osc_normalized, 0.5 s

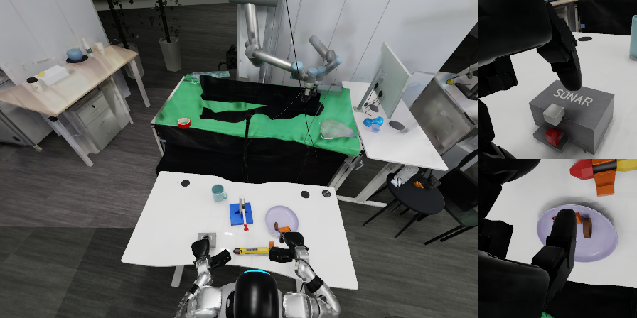R 250 -164 154, -7 17 -98, 95 31 -2, 46, tips -11 55 133, -10 112 130, -48 45 62. L 248 198 73, 22 -5 -97, -97 -11 -21, 80, tips 1 -39 133, -2 -133 132, -40 -46 63. Camera -86 56 1163, 66 2 -75, 5 -100 2

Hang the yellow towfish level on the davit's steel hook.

[0.000, 0.000, 0.000, 0.000, 0.000, 0.000, -0.03, 0.000, 0.000, 0.000, 0.000, 0.000, 0.000, 0.000, 0.000, 0.000, -0.033, -0.035, 0.006, -0.011, 0.062, 0.006, -0.70, 0.000, 0.000, 0.000, 0.000, 0.000, 0.000, 0.000, 0.000, 0.000]
